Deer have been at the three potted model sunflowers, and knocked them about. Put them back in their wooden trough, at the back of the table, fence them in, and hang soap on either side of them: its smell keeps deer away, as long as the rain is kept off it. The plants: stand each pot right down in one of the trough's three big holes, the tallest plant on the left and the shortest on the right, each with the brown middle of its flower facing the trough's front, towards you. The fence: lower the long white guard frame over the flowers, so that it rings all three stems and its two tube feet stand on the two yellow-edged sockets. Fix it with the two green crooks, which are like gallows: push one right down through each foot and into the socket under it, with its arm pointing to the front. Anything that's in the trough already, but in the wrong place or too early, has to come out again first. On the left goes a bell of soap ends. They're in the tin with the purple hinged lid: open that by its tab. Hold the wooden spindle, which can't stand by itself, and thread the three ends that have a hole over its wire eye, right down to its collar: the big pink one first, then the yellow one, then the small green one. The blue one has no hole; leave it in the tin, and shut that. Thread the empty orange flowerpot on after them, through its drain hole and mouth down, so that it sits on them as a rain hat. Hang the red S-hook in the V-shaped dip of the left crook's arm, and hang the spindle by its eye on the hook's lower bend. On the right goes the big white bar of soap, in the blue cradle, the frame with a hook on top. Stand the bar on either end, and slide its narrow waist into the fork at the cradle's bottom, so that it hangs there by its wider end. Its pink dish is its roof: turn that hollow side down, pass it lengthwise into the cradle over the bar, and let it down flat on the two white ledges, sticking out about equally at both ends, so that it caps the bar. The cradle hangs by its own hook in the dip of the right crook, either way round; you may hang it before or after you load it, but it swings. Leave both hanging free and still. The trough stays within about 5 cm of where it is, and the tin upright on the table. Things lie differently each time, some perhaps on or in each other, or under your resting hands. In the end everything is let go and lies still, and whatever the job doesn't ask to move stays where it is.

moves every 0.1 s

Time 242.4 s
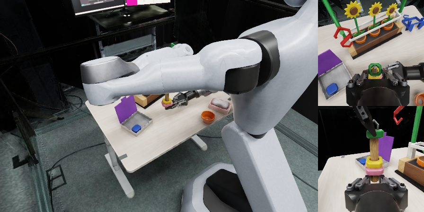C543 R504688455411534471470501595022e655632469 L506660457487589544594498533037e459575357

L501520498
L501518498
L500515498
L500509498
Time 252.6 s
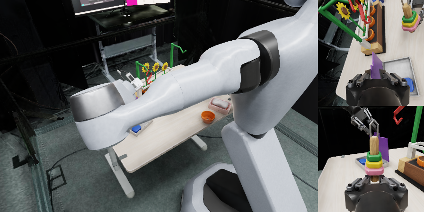C543 R504688455411534471470501595022e655632469 L459668445495573568567553448025e469567317

L525512481506500508500
L525514480503500504500
L523518482503500504500
L521520484506500508500
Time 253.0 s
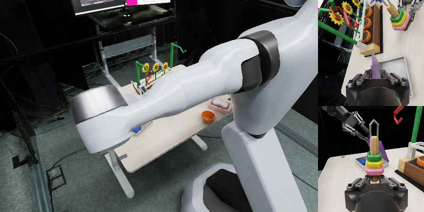C543 R504688455411534471470501595022e655632469 L466673440486566574561565454025e471566315

L522522483503501504500
L520524486503501504500
L516526488506500507500
L516527485502500504500
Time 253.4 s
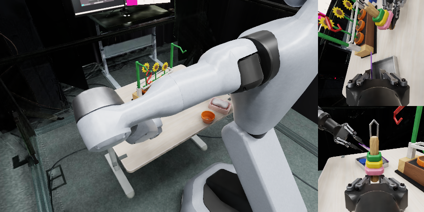C543 R504688455411534471470501595022e655632469 L474682435482559579555573458025e469570319

L511529487502500505500
L508530492506500507500
L511530490502500504500e499526510
L505525491501500504500e502523505
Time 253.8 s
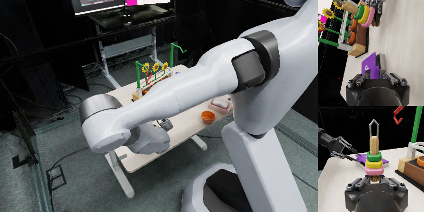C543 R504688455411534471470501595022e655632469 L477691432478554581549578462025e467578324

L500521497504500505500
L501519497502500504500
L501513496
L501504497
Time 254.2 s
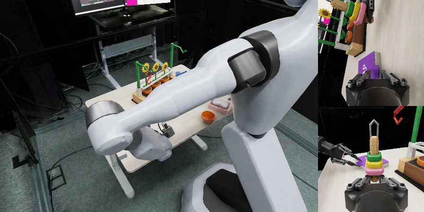C543 R504688455411534471470501595022e655632469 L477697432475549583545582465025e468585327

L501500497
L501500498
L500501497
L501497494
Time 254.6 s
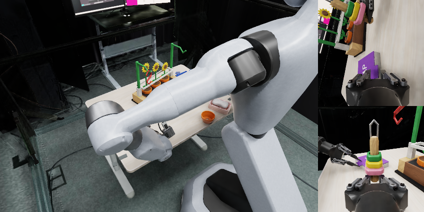C543 R504688455411534471470501595022e655632469 L477697431475549583545582465025e468585326

L503493491
L504493489
L504496489
L503498490
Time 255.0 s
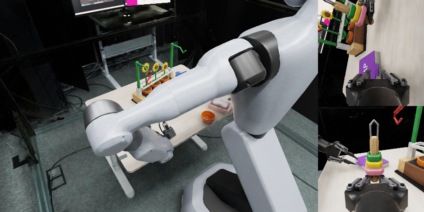C543 R504688455411534471470501595022e655632469 L478695428475549583545582465025e468583325

L503498491
L504498491
L504499491501500500500
L504499492
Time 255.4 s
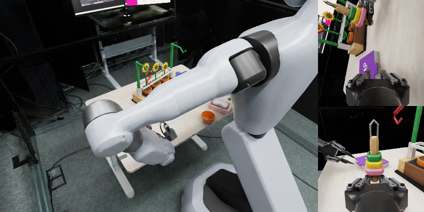C543 R504688455411534471470501595022e655632469 L479694425475549584545583466025e468582323

L502500494
L500500497
hold
hold
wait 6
